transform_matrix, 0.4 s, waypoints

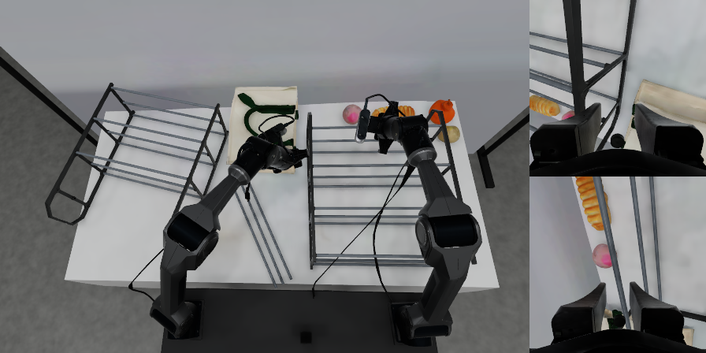R 530 -257 221, 53 3 -85, -84 19 -51, 25. L 428 2 193, 26 -35 -90, -10 92 -38, 36. Camera 18 7 1084, 38 8 -92, 2 -100 -8
right matrix: -0.141 -0.837 0.529 0.530 -0.982 0.187 0.034 -0.257 -0.127 -0.515 -0.848 0.221; gripper: 0.025
left matrix: -0.960 -0.101 0.261 0.428 -0.192 0.918 -0.348 0.002 -0.205 -0.384 -0.900 0.193; gripper: 0.036

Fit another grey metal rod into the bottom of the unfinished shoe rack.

right matrix: -0.622 -0.577 0.529 0.473 -0.622 0.775 0.113 -0.216 -0.475 -0.259 -0.841 0.246; gripper: 0.032
left matrix: -0.944 -0.312 0.112 0.341 -0.325 0.935 -0.140 0.082 -0.061 -0.169 -0.984 0.122; gripper: 0.026
